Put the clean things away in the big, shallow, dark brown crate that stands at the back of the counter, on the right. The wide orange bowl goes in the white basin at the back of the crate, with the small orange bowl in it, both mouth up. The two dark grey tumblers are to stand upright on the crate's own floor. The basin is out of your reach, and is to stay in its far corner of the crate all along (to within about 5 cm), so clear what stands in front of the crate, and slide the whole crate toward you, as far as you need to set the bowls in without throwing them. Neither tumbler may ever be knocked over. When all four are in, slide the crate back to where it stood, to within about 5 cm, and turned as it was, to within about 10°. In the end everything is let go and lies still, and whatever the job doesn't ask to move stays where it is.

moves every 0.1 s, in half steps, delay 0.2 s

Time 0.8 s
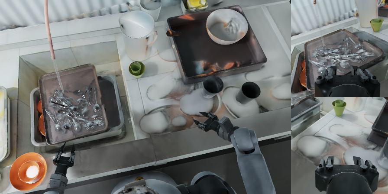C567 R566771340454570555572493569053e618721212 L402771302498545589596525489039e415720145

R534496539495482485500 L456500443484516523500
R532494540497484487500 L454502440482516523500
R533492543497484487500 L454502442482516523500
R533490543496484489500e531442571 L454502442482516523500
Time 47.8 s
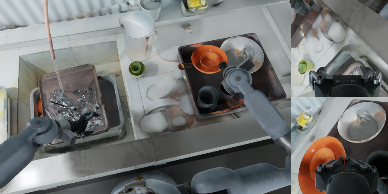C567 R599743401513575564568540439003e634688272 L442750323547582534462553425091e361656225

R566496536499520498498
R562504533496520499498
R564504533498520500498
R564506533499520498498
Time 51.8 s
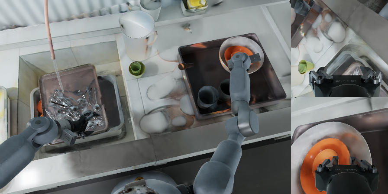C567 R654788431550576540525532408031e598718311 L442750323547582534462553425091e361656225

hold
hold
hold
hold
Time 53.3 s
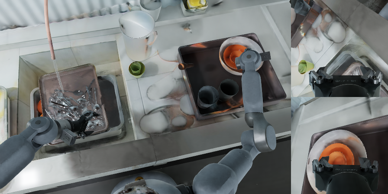C567 R647764425540576551520547414085e613718296 L442750323547582534462553425091e361656225

R498474491527498525500
R497476485528496523500
R498476483530496521500
R496482466530490513500
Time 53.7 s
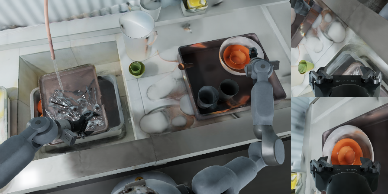C567 R646759424527571565511564424090e619720285 L442750323547582534462553425091e361656225

R492486453529484507500
R492498439524478495500e505534397
R493504433522474487500e499534399
R493510431517476479500
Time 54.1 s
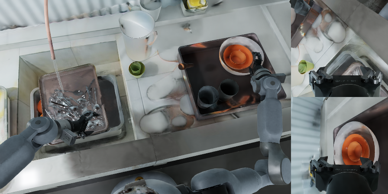C567 R644754419514557581509581442090e624724268 L442750323547582534462553425091e361656225

R498514430512478474500
R493514433511476472500
R494516435509478471500
R496518437507480471500
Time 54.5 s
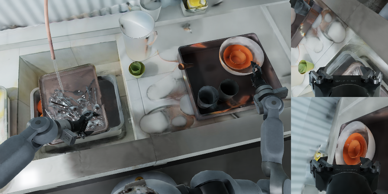C567 R642755404504543590534585459090e623728247 L442750323547582534462553425091e361656225

R496516439505480470500
R496518439503480470500
R497518440503482468500
R497518442503482468500
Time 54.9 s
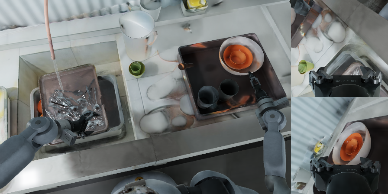C567 R641758392498537593558576470090e623726234 L442750323547582534462553425091e361656225

R497518442505482468500e505468452
R499518442505482468500
R497522440501482467500
R497518442501482467500
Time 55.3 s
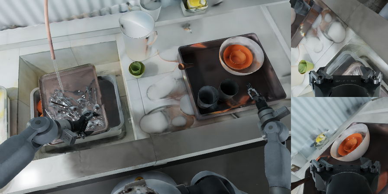C567 R639760381494534594578561483090e624720224 L442750323547582534462553425091e361656225

R497516444503482468500
R499520442503482468500
R499520442503482468500
R499518442503482468500
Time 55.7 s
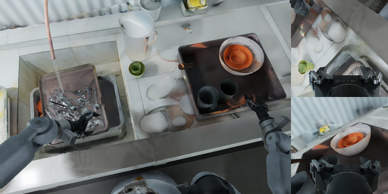C567 R638764369489534594591540496090e624714216 L442750323547582534462553425091e361656225

R499518442503482468500
R499522444503482470500e489488469
R498528446503484470500e488494473
R503546462503490476500
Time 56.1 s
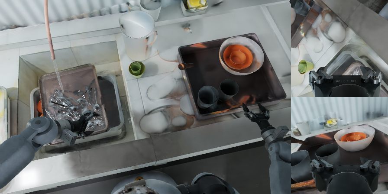C567 R637767358484534593598517511090e623710210 L442750323547582534462553425091e361656225

R502566474502492484500
R501570488500494492500
R502560499
R501548504
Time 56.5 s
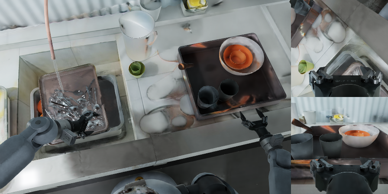C567 R636776351481534592598501520090e622711208 L442750323547582534462553425091e361656225

R502530500
R502524500
R501524502
R501526502
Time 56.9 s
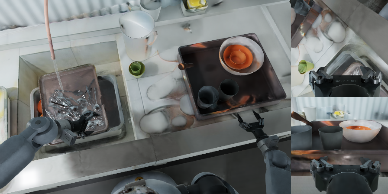C567 R636784352481534592598501520090e622714211 L442750323547582534462553425091e361656225

R503522503
R502518500
R502516500
R502518500
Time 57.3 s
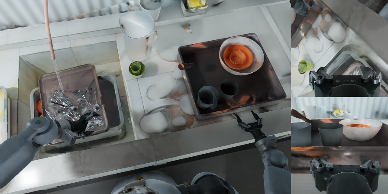C567 R636787352481534592598501520090e621716212 L442750323547582534462553425091e361656225

R502518500
R502516500
R502510500
R502506500
